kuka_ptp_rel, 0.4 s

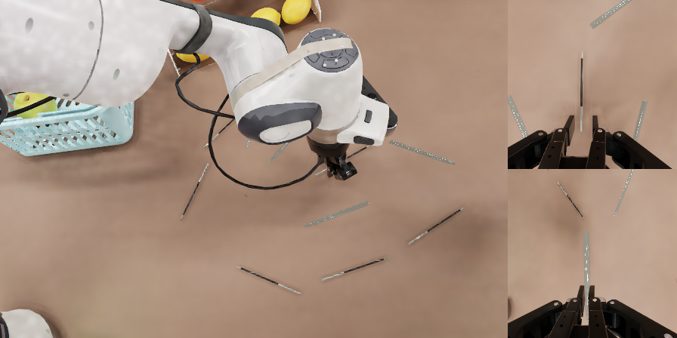R joints 37 -27 -17 -160 -9 133 -62, 328 -398 189, -2 1 -100, 100 1 -2, 8. L joints -33 42 -26 -101 26 139 -15, 371 -14 34, 1 -2 -100, -83 -56 0, 30. Camera 7 -2 851, 39 14 -91, 8 -99 -12

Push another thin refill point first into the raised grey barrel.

R: PTP_REL {A1 0.17, A2 0.14, A3 -0.27, A4 0.17, A5 0.27, A6 -0.09, A7 0.00}
R: GRIP(0.3)
L: PTP_REL {A1 0.12, A2 0.14, A3 -0.10, A4 0.25, A5 -0.47, A6 -0.36, A7 0.55}
L: GRIP(29.4)
